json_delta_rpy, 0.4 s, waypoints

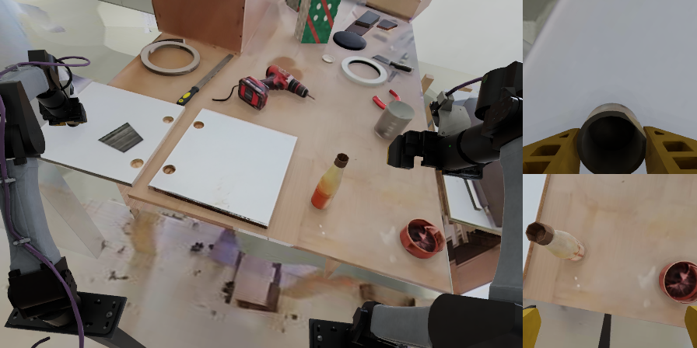R 276 -350 315, 49 2 -87, 0 -100 -2, 93. L 517 537 36, 37 16 -92, 40 -91 0, 36. Camera -119 -17 706, 62 -5 -78, 8 -99 13

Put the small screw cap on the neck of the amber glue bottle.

{"right": {"position": {"x": 1.8, "y": 11.0, "z": -3.8}, "rotation": {"roll": 2.8, "pitch": 0.0, "yaw": -0.5}, "grip": 0.67}, "left": {"position": {"x": 0.1, "y": 0.9, "z": 16.2}, "rotation": {"roll": 0.0, "pitch": -0.3, "yaw": -0.3}, "grip": 0.21}}
